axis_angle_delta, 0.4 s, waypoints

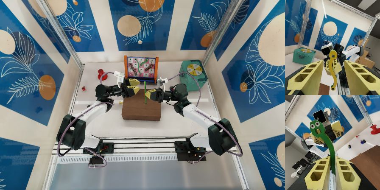R 242 -20 305, 8 100 6, 73 -2 -68, 9. L 264 30 362, 6 -97 24, -93 3 37, 47. Camera -146 7 973, 50 0 -87, -2 -100 -1

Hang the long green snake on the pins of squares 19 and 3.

right position: 0.2 -0.1 0.0; rotation: -0.07 0.18 -0.98 0.5; gripper: 0.0
left position: 4.1 2.9 -0.8; rotation: 0.20 -0.24 0.95 8.3; gripper: 4.8
